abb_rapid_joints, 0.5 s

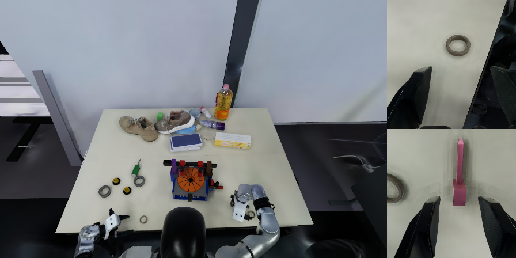R joints -72 -68 66 26 -26 -64 63, 276 -230 31, -1 -1 -100, 22 97 -1, 37. L joints 26 58 17 9 -36 -21 -73, 157 254 37, 45 -74 -49, -86 -51 -1, 59. Camera -84 -17 987, 66 2 -75, 7 -100 3
T_ROB_R: MoveAbsJ [-72.0,-67.8,65.5,26.4,-25.5,-64.4,62.7], vmax, fine, tool0;
T_ROB_R: g_MoveTo 36.6;
T_ROB_L: MoveAbsJ [26.0,58.5,17.3,8.9,-36.0,-20.6,-73.4], vmax, fine, tool0;
T_ROB_L: g_MoveTo 58.6;

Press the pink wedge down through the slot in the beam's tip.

T_ROB_R: MoveAbsJ [-70.1,-66.1,64.9,27.3,-29.9,-63.5,59.2], vmax, fine, tool0;
T_ROB_R: g_MoveTo 36.0;
T_ROB_L: MoveAbsJ [26.1,58.5,17.3,9.0,-36.1,-20.6,-73.4], vmax, fine, tool0;
T_ROB_L: g_MoveTo 57.5;
